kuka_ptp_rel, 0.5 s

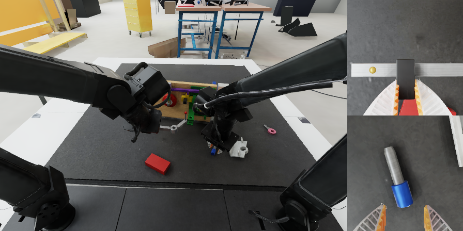R joints 41 90 46 -40 8 77, 224 -144 46, 16 -5 -99, -66 -75 -6, 31. L joints -49 78 47 -35 -19 -37, 238 84 128, 50 -10 -86, -17 -99 2, 13. Camera -123 -2 487, 76 2 -65, 2 -100 0

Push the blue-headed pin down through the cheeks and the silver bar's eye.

R: PTP_REL {A1 0.72, A2 -0.19, A3 0.73, A4 0.23, A5 0.20, A6 -41.65}
L: PTP_REL {A1 5.35, A2 -5.39, A3 -1.21, A4 -1.11, A5 1.21, A6 2.74}
L: GRIP(0.0)
